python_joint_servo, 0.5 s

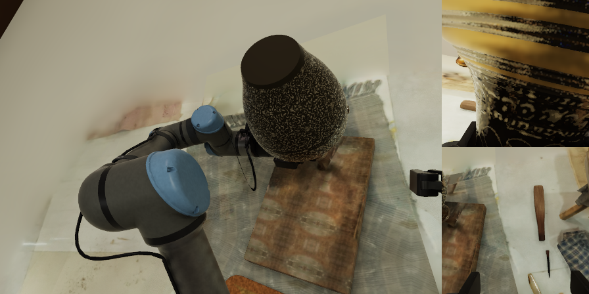R joints -74 -55 -111 -78 84 15, 378 -279 447, 47 0 -88, 0 -100 -1, 88. L joints -73 -132 -91 -138 17 169, 583 -6 152, -1 -100 3, -98 1 21, 87. Camera 153 -188 982, 40 45 -80, 21 -90 -39
right.servo_j([-1.287, -0.962, -1.935, -1.355, 1.465, 0.257])
right.gripper.move(0.088)
left.servo_j([-1.266, -2.297, -1.590, -2.414, 0.298, 2.948])
left.gripper.move(0.087)

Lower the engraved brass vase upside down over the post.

left.servo_j([-1.266, -2.309, -1.591, -2.407, 0.297, 3.069])
left.gripper.move(0.088)
